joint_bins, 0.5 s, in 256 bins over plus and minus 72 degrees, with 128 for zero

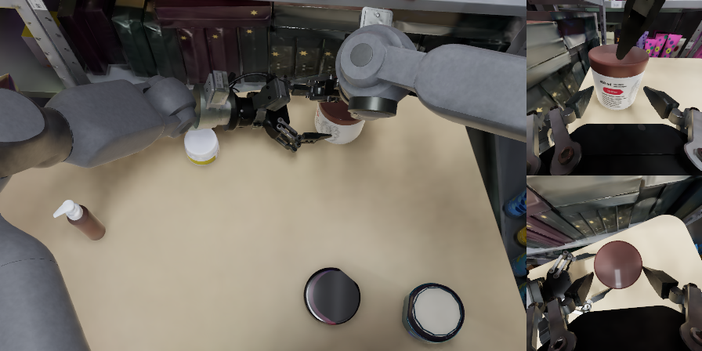R joints 44 72 -88 88 164 -13 58, 575 4 110, 36 3 -93, 3 -100 -2, 88. L joints 157 55 -78 -69 -89 -32 35, 576 33 50, 27 -91 -32, -96 -29 1, 88. Camera 97 78 928, 36 5 -93, 14 -99 0

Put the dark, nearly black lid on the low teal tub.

115 115 145 146 107 154 133 255 111 114 139 97 143 140 110 255
